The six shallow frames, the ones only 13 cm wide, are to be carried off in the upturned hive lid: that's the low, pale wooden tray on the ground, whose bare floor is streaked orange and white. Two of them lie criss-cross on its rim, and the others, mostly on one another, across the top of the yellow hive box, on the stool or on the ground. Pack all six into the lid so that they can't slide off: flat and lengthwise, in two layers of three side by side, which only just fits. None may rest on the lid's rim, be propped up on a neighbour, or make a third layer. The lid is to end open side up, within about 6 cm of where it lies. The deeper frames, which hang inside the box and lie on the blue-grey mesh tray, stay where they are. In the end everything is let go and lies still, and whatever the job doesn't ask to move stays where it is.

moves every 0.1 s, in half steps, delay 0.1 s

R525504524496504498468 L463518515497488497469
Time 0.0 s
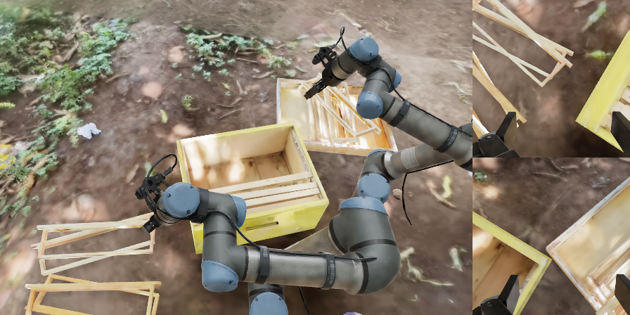C552 R575734506466588534571500571088 L447735374466588534569498573088

R550508547494510498468 L427536528497478492469
R578514577491516496471 L387556548494464489470
R590516586490518493487 L372562550492460488485
R598516596488520493500 L363566557489456489500
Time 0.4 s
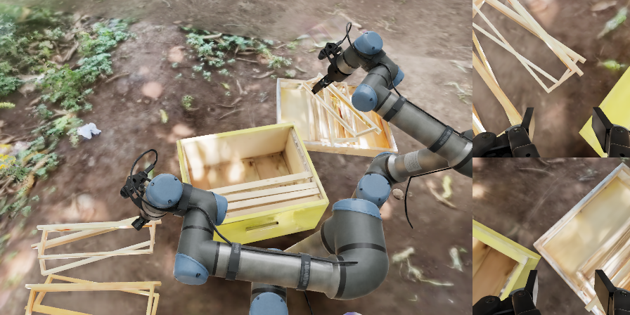C552 R585735515470590533575501566056 L433742379466590527557497582057

R598516596490522493500 L364566553491456490500
R598518596490522493500 L387554546492462492500
R601518595491520492500 L408544537495470496500
R597516593491520492500 L450524520496484498500
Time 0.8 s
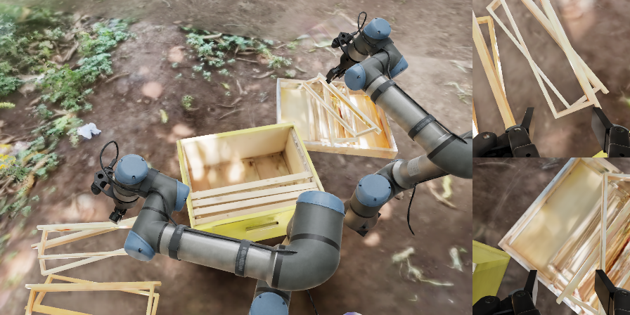C552 R603739533478593530584502555056 L410753388466593512533499594057

R596516591491520492500 L479510509500494500500
R577514574493518495500
R562512559495512496500
R531506530498506499500
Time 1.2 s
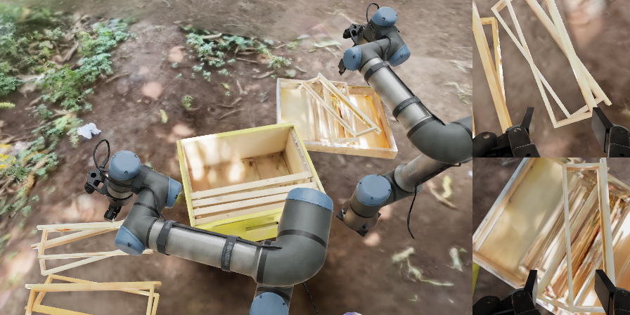C552 R619742548486595527589500545056 L405755390466593510529500596057

R513500514
hold
hold
hold
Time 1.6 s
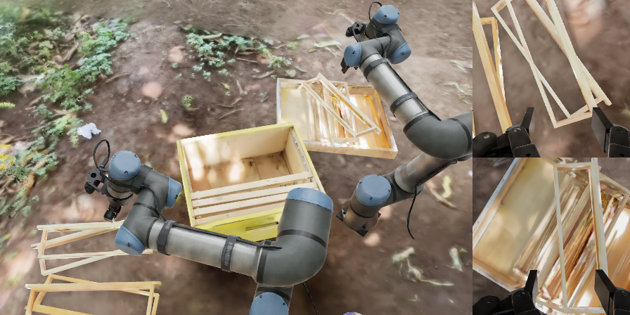C552 R622742551487595527590500543056 L405755390466593510529500596057

R512526518496498498500
R525552534491496496500
R539586556487496495500
R545598563485496494500
R549608569483496493500
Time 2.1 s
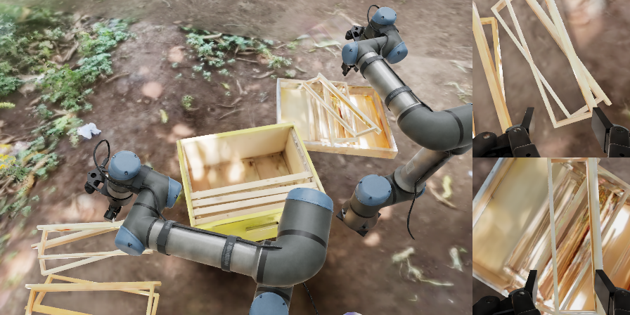C552 R627752557489597521589501545056 L405756390466593510529500596057

R550610567480494491500
R550610567479494493500
R551610565479494493500
R545612558481496494500
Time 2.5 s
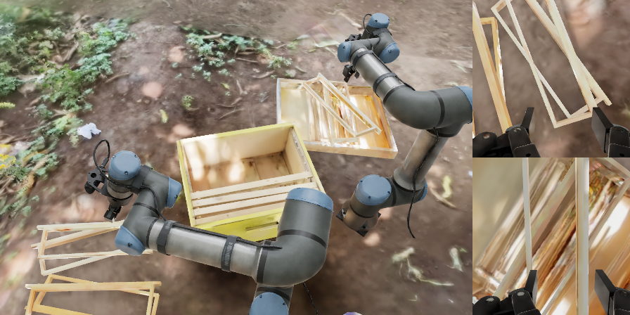C552 R636772570493599509588502548056 L405755390466593510529500596057

R541612552481498494500
R525598532488500497500
R515580517494500498500
R503544503
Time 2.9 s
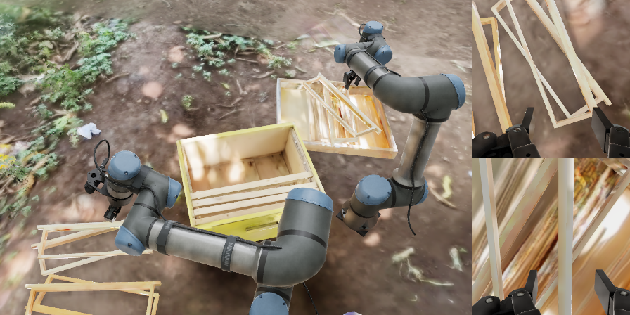C552 R642791578495600499587505548056 L405755390466593510529500596057

R502522501
hold
hold
hold
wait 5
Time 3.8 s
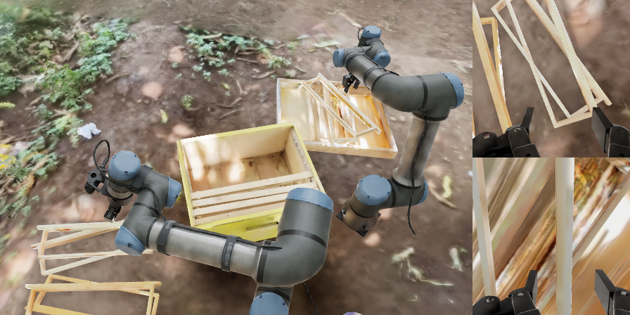C552 R643795578496600499587504549056 L405755390466593510529500596057

R500534500
R499566502
R500580500
R500568500
R500552500
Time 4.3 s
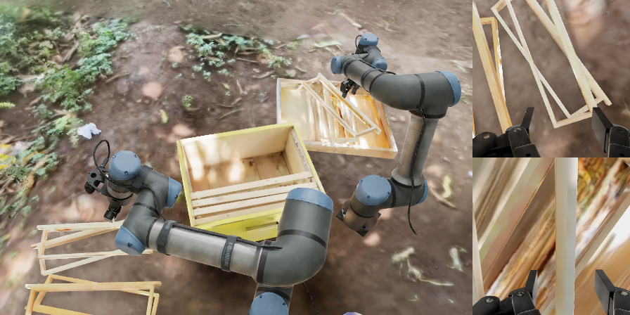C552 R643805578496600499587504549056 L405755390466593510529500596057

R500542500
R500528500499500502488
R500522500499500502488
R500512500499500502460
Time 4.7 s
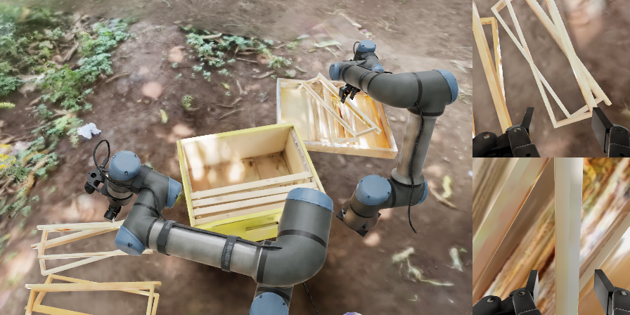C552 R642813578496600498587505549049 L405755390466593510529500596057

R502506501500500500460
R503500499500500500460
R502500501500500500475
R503500499500500500477
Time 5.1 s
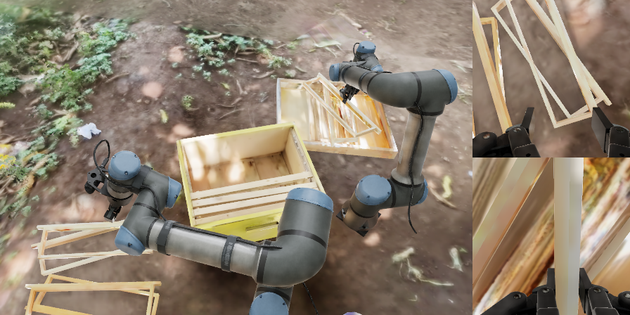C552 R642814578495600498587505549023 L405755390466593510529500596057

R503500499500500500477
R501500498500500500477
R500500500
R500480500
R500458500
R487422484
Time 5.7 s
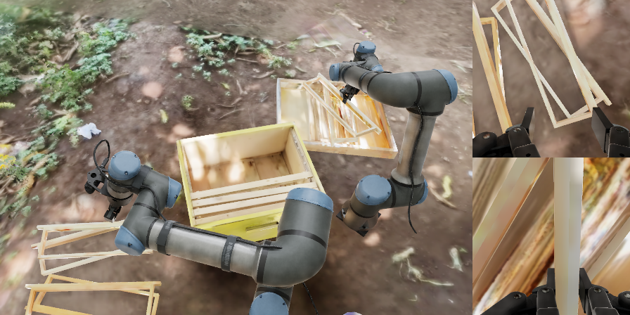C552 R642814578495600498587505549023 L405755390466593510529500596057

R472402469502502501490
R444398437502506501490
R428408419500508500490
R415416403500508500490
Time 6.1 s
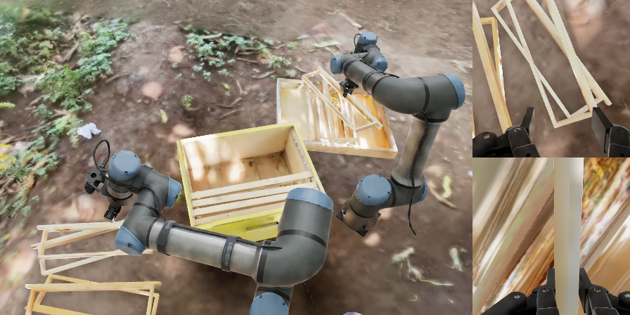C552 R636797571495600498588505547023 L405755390466593510529500596057

R415420403500508500490
R412426400503508499490
R410430399502508501490
R411432397502508501490
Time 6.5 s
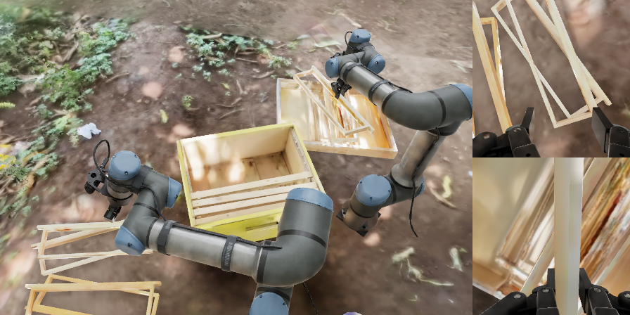C552 R620783553496600499590505542023 L405755390466593510529500596057

R411434397502508501490
R409438396502508501490
R409440396500506500490
R407446396500506500490
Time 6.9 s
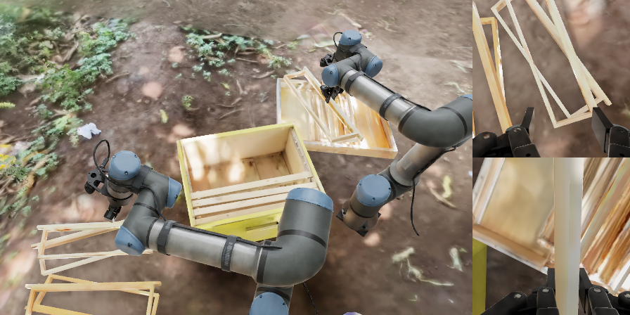C552 R606773536495600500592505539023 L405756390466593510529500596057

R404450394502506501490
R401460395504506502490
R399468394
R397484395
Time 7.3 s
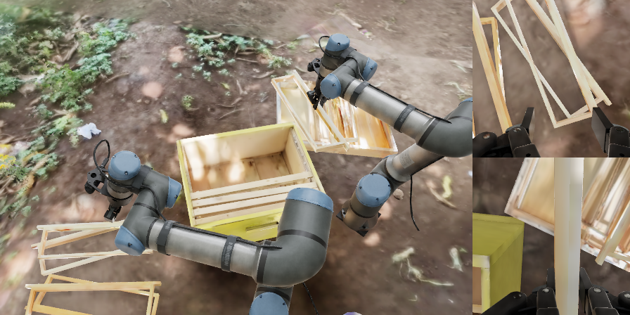C552 R586763515495600501594505535023 L405756390466593510529500596057

R395490395
R395498395503502499490
R395498393503504499490
R395500393502506501490
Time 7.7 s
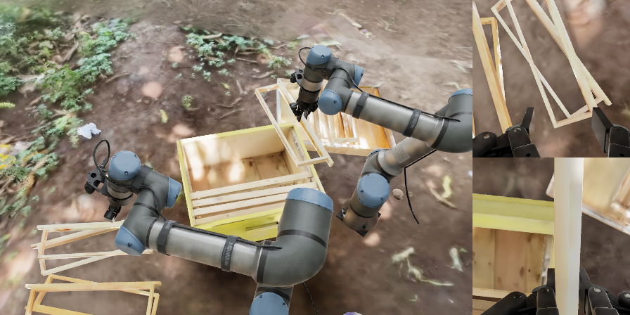C552 R566762495495600501594504534023 L405756390466593510529500596057

R395498393
R395498393502506501490
R395498393502506501490
R395500393502508501490
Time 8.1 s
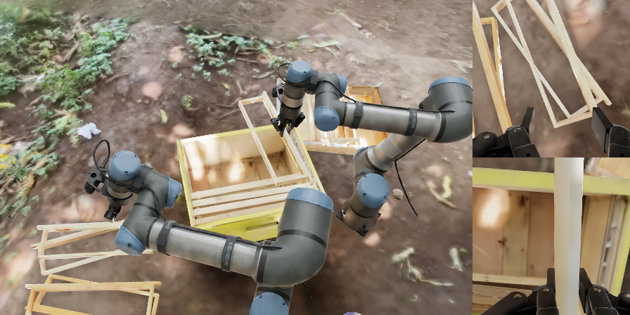C552 R547762476495600502595504531023 L405756390466593510529500596057

R395504393499508502490
R398510396500508500490
R401516400500508500490
R425524425
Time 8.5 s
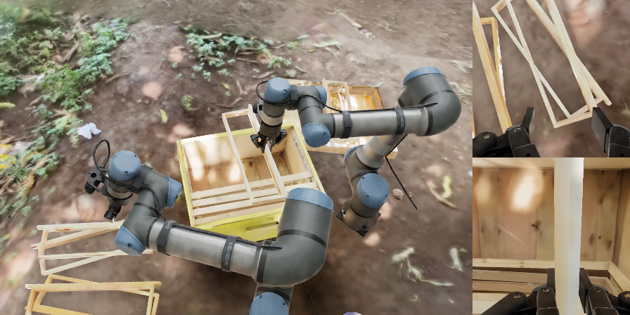C552 R529764456496600503597504526023 L405756390466593510529500596057

R448528448
R477526477
R489524489
R499514497
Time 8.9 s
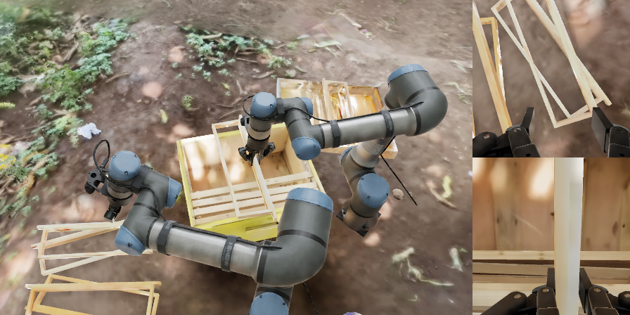C552 R520769448496600503597504524023 L405756390466593510529500596057

R499506497
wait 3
R500500500
R500502500
R500504500
R500506500
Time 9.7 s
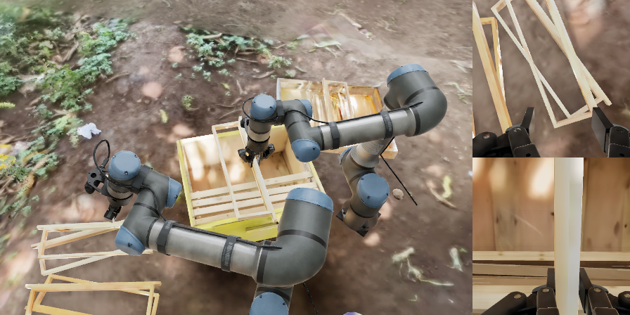C552 R520770447496600503597504524023 L405756390466593510529500596057

R500506500
R500506500
R500506500
R500506500
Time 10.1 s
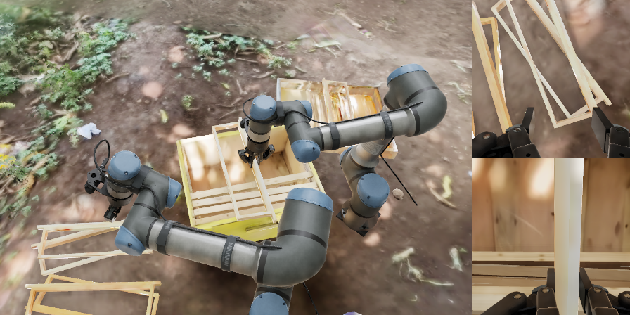C552 R520771447495600503597504524023 L405756390466593510529500596057

R500506500
R500506500
R500506500
R500506500
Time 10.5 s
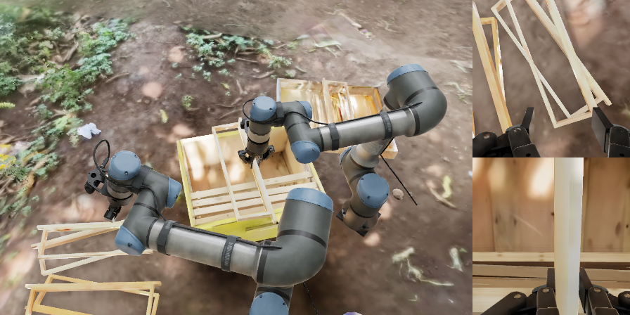C552 R520772447495600503597504524023 L405756390466593510529500596057

R500506500
R500506500
R500506500
R500506500
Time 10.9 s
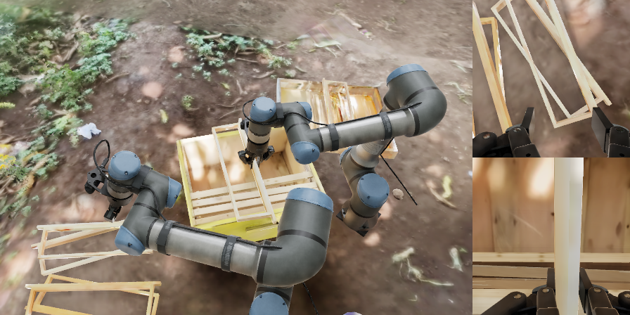C552 R520773447495600503597504524023 L405756390466593510529500596057

R500508500
R500506500
R500506500
R500504500
